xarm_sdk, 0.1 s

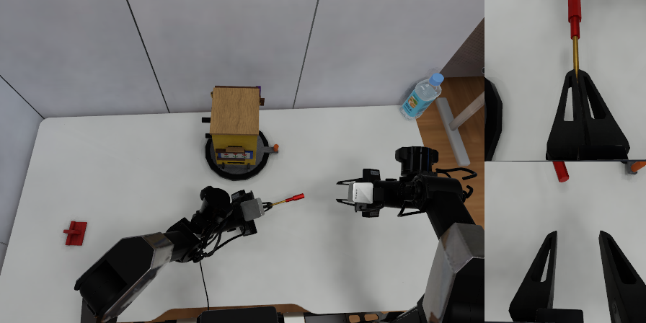R 327 -260 134, 32 66 -68, 93 -9 35, 37. L 320 -83 69, 32 -86 -39, -94 -24 -24, 4. Camera 72 -12 879, 42 -1 -91, -5 -100 -1
right.set_servo_cartesian([327.4, -260.4, 133.8, 152.6, -39.8, 102.8])
right.set_gripper_position(324)
left.set_servo_cartesian([320.0, -83.1, 68.8, -148.5, -62.4, -104.2])
left.set_gripper_position(37)

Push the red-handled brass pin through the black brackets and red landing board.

right.set_servo_cartesian([331.9, -236.0, 120.7, 156.6, -42.2, 109.2])
right.set_gripper_position(323)
left.set_servo_cartesian([318.2, -82.2, 66.7, -148.8, -62.2, -104.6])
left.set_gripper_position(0)
